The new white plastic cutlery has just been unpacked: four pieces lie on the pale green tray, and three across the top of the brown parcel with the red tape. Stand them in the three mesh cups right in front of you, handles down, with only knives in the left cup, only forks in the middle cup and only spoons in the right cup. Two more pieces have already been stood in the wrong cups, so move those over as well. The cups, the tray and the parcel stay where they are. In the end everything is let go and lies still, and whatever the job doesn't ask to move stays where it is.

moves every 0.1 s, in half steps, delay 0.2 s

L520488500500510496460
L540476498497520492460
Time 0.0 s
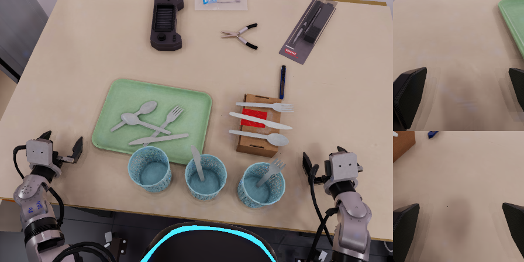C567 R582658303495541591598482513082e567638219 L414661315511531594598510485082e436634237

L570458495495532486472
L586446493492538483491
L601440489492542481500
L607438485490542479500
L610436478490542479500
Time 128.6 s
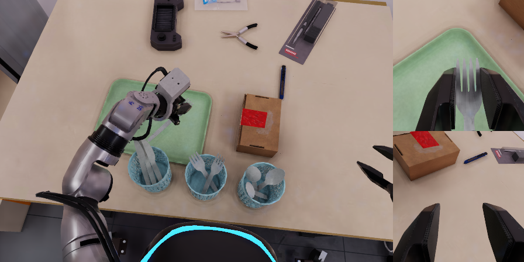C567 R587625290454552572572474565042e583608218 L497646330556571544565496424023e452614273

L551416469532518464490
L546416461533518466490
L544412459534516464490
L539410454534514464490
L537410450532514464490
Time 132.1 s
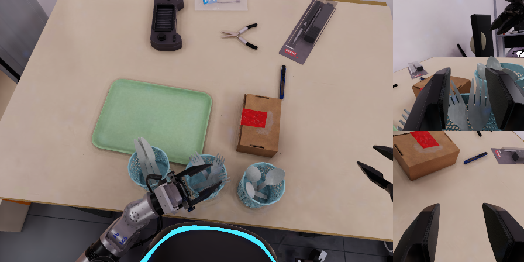C567 R587625290454552572572474565042e583608218 L513628281588479543546517413035e443640226

L454456481
L467464487
L483478496
L496490502
L498498502
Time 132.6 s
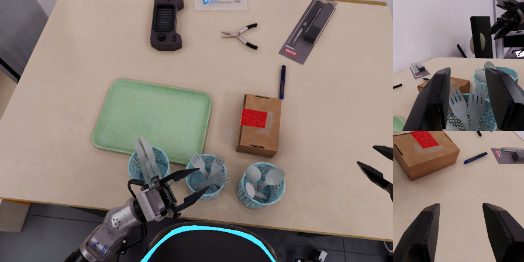C567 R587625290454552572572474565042e583608218 L506622277588479543546517413035e437636222

hold
hold
L472498517500492500500
L445496532500486500500
L453496527500488500500
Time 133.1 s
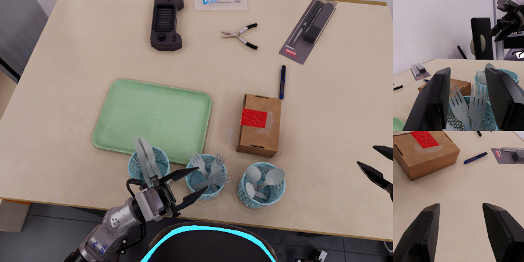C567 R587625290454552572572474565042e583608218 L505621278588479543547517413035e437635222

L449494529502486500500
L439496532500484500500
L424498540500480502500
L443496530500486500500
L441498532500486502535
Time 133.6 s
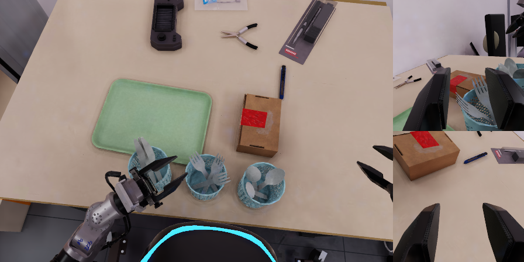C567 R587625290454552572572474565042e583608218 L494621284583480552555517418035e434632220

L433500535498484502535
L420502541498478502522
L441500530500484500500
L439500529500484500500
L431500531498482502500
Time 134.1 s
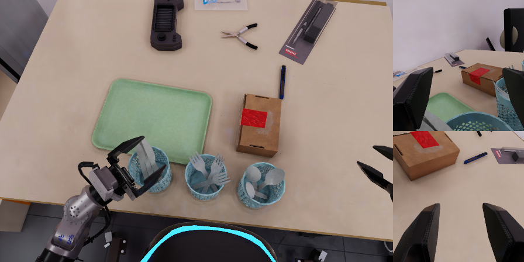C567 R587625290454552572572474565042e583608218 L480622291577481561564516425069e432629220

L415500537498480502500
L436500527498484502500
L434498525498484502500
L428496528500482502500
L413498533498478502500
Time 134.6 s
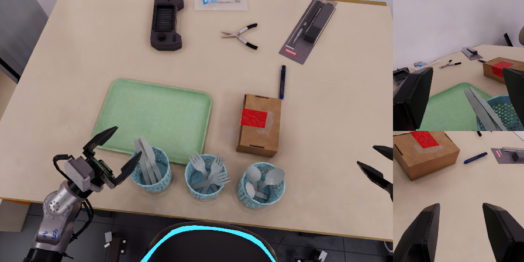C567 R587625290454552572572474565042e583608218 L467622297569483570572515432070e431628220

L434498525498482502500
L434494521498484504500
L426494524498482502500
L414494527498478502500
L432494521500482502500
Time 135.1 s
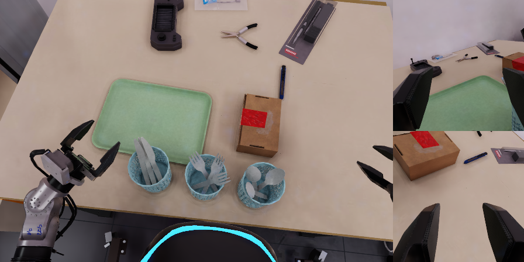C567 R587625290454552572572474565042e583608218 L454623302561486578579514440070e430626221

L439492516500484502500
L445492514498488502500
L447490514498488502500
L455490511500488502500
L463490508502490502500
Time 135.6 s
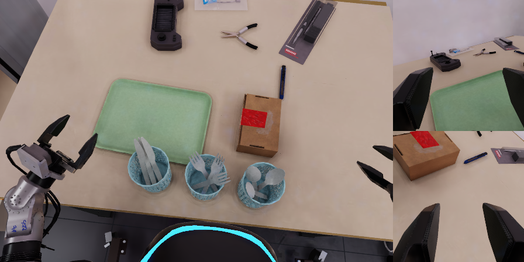C567 R587625290454552572571474565042e583608218 L441624305553489584585513448070e429625223

L469490507502492502500
L471490507500492502500
L473490507500492502500
L473490507500492502500
L471490507502492502500
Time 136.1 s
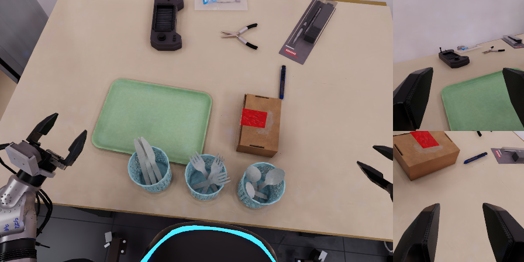C567 R587625290454552572571474565042e583608218 L436624307549490587587513452070e428625224

L478490504
L484490504
L488488501
L490488501
L490488501
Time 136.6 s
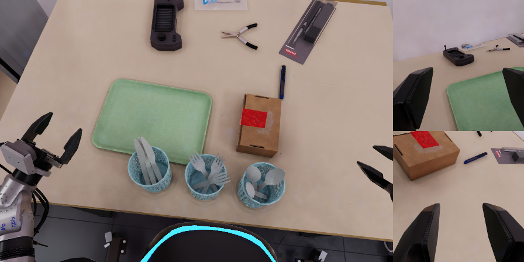C567 R587625290454552572571474565042e583608218 L433624307547491588588512455070e428624225

L490488503
L492492501
L496494500
L498496500
hold
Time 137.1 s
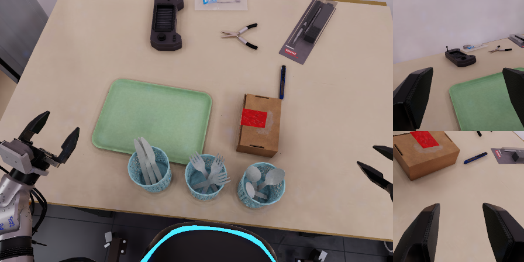C567 R587625290454552572571474565042e583608218 L432623308546490588589514456070e428624225

hold
hold
hold
hold
hold
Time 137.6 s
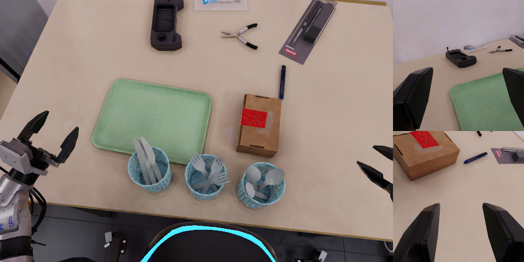C567 R587625290454552572571474565042e583608218 L432622308546490588589514456070e428624225

hold
hold
hold
hold
hold
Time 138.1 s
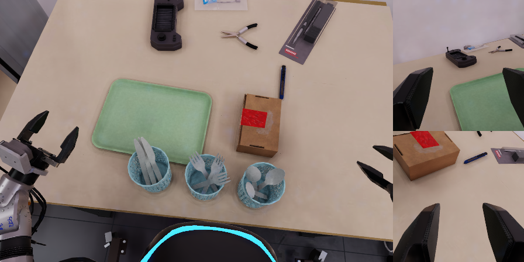C567 R587625290454552572571474565042e583608218 L432622308546490588589514456070e428624225

hold
hold
hold
hold
hold
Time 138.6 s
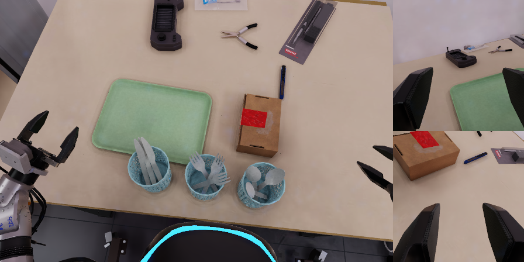C567 R587625290454552572571474565042e583608218 L432622308546490588589514456070e428624225

done
